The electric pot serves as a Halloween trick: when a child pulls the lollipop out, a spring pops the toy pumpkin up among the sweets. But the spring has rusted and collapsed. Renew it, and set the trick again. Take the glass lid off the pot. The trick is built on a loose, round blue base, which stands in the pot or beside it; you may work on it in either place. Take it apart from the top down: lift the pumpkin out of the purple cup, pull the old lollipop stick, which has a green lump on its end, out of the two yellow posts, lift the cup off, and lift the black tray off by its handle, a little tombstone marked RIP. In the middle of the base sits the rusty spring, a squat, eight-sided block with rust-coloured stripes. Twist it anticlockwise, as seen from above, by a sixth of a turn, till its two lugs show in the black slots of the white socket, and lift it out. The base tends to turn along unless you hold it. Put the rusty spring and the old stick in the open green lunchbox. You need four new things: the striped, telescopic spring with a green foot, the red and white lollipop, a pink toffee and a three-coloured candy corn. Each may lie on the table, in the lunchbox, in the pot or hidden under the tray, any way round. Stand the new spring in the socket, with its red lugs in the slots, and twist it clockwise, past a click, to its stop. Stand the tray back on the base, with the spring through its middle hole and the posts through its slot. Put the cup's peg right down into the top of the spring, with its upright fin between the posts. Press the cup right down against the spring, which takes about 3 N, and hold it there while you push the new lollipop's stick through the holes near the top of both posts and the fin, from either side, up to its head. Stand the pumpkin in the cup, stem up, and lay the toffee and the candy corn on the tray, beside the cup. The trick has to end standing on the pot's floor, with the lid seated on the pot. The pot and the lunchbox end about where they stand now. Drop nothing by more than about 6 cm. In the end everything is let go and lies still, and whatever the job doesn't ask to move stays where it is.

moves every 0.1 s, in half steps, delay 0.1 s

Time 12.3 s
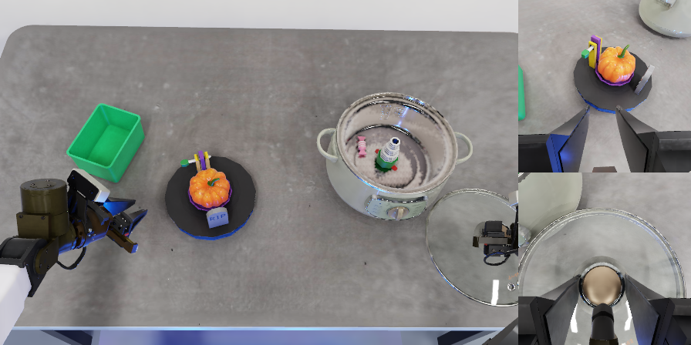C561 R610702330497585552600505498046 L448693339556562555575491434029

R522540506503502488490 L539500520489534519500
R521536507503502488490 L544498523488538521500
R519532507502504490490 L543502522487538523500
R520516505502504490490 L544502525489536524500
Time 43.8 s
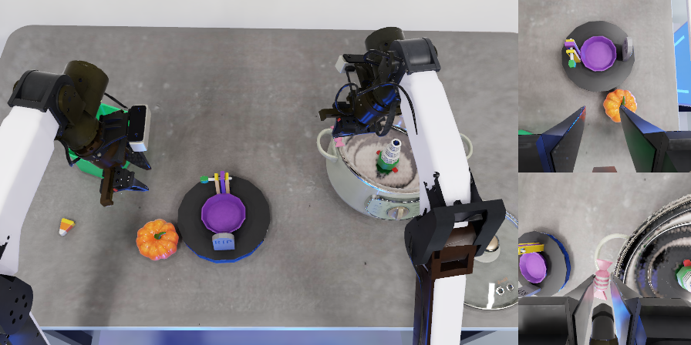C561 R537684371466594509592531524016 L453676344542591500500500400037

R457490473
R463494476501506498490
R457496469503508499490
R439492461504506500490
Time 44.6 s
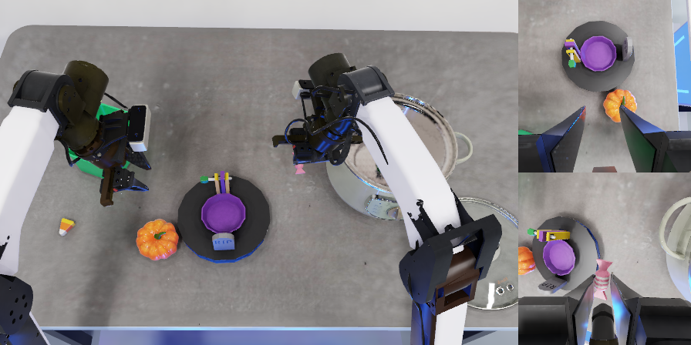C561 R518686357468595507593530519016 L453676344542591500500500400037

R463512485505506503490
R473522492506508501490
R471538487506508501490
R461550480506506501490
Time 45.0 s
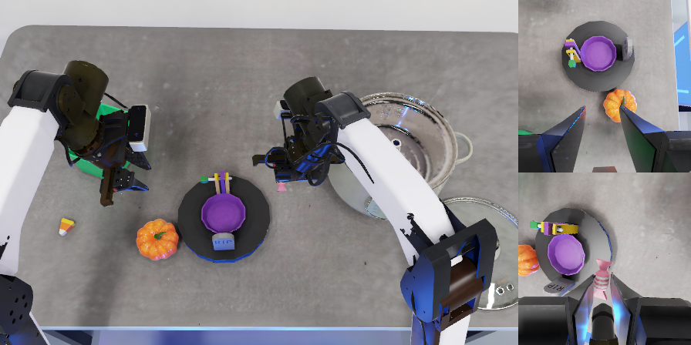C561 R511692351468595507594530516016 L453676344542591500500500400037

R473528492505504503490
R477528498507506503490
R475542493506506501490
R474544490504506500490
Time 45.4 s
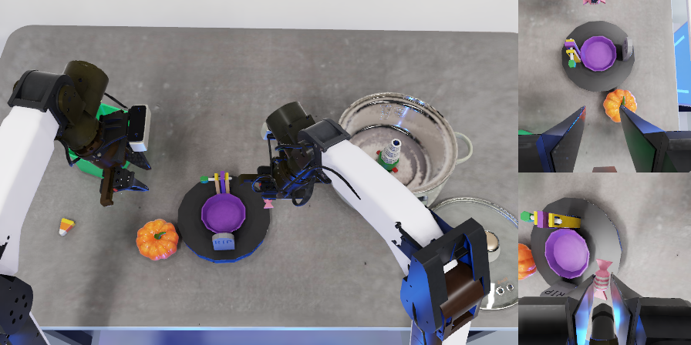C561 R505702347468594508594530514016 L453676344542591500500500400037

R481542498505504503490
R490548507505504503490
R496548509
R496542509
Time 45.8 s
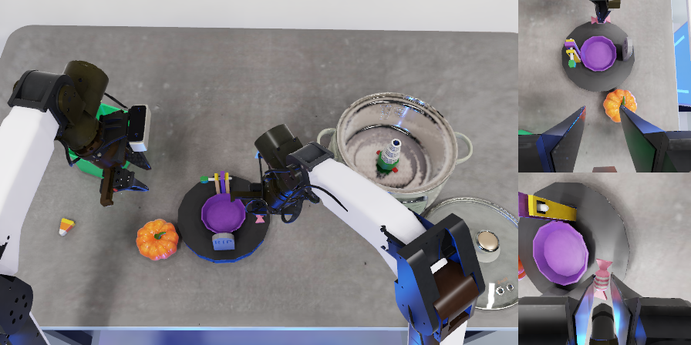C561 R502712345468594509594531513016 L453676344542591500500500400037

R498524510 L474518499499504506513
R498512510 L450534499500508513513
R498504508 L452530500502508514507
R501502507 L451530501504510515500
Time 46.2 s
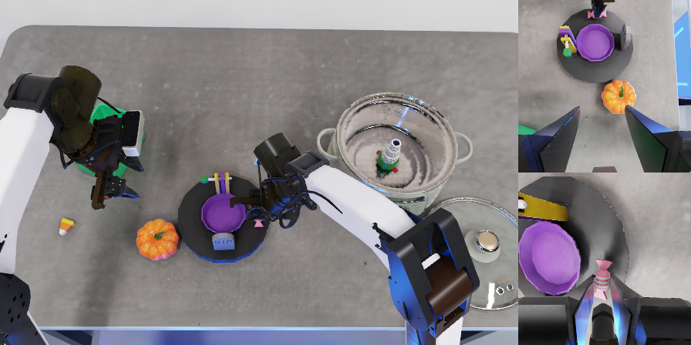C561 R501717345467594509594531513016 L448680343538592498498499400049

R502498505 L444536502504510515500
R502498505 L439540503503510517500
R502498505503500499514 L439540503503512517500
R501496507504500500512 L436540501503512517500
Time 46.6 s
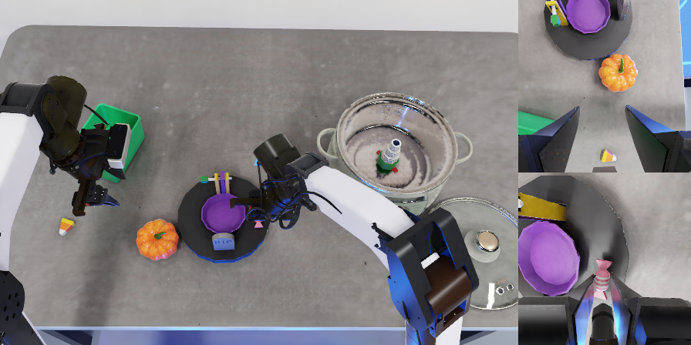C561 R501717345468594509594531513017 L438686343530595497493499400050

R500496504503500499509 L438538500503512517500
L438538500505512518500
L436540501505512518500
L437536502505512518500
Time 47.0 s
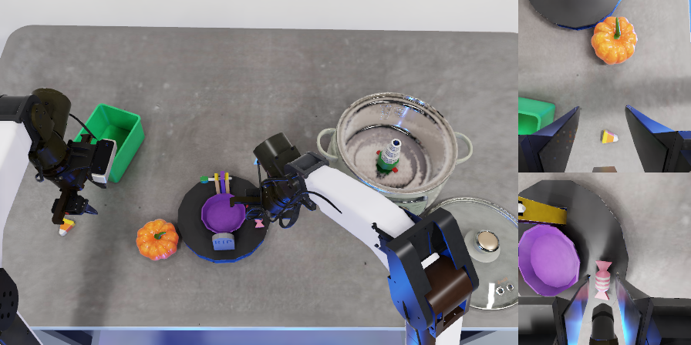C561 R501717346468594511594531513027 L427694342521598496486499401050

R505482498 L437536502505512518500
R511466496 L435540503505512518500
R513462495 L437538502503510517500
R518460495 L437538502505512518500
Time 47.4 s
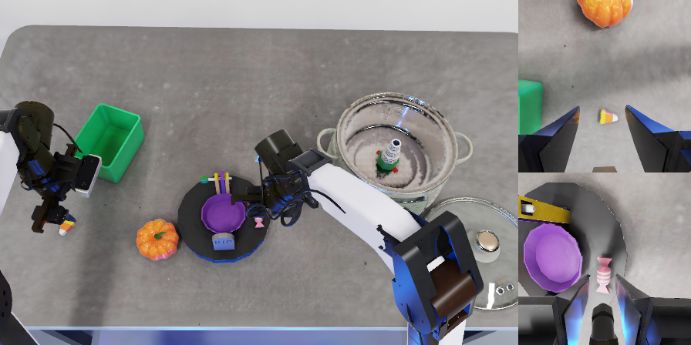C561 R502713345468594511594531513027 L415701342511599498480500402050

R519456491 L436542501504514520500
R519456493 L437538502504514520500
R527450490 L463520505503508512500
R537444486 L483508503502504505500
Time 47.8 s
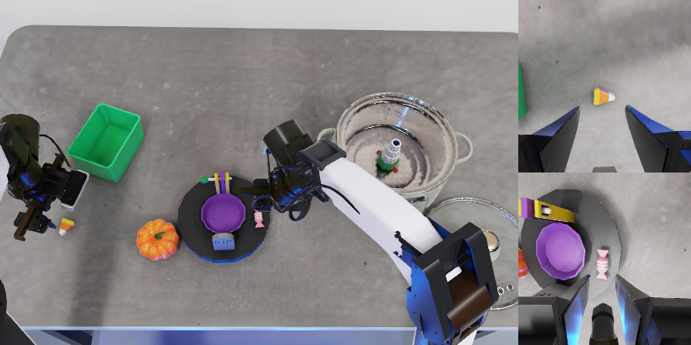C561 R506705345468594511594530512027 L405708342502600500474500404050

R539442483 L496504500
R537444482 L496504498
R540444481
R539444483
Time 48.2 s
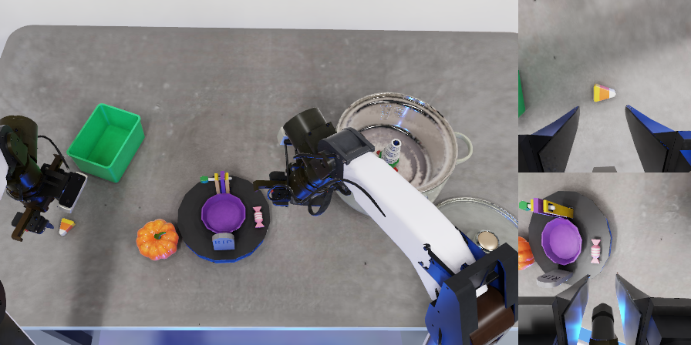C561 R513694342469594512595530512027 L404709342501600501472501404050

R525462485
R519472487
R518472489
R519470491
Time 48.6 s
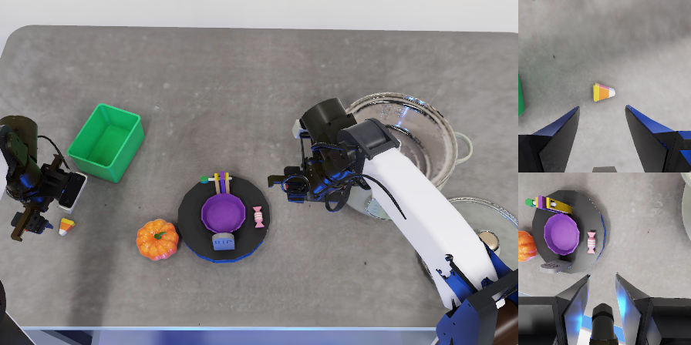C561 R518686340469594511595530512027 L404709342500600501472501404050

R515474492
R511482492
R509484491
R508484493
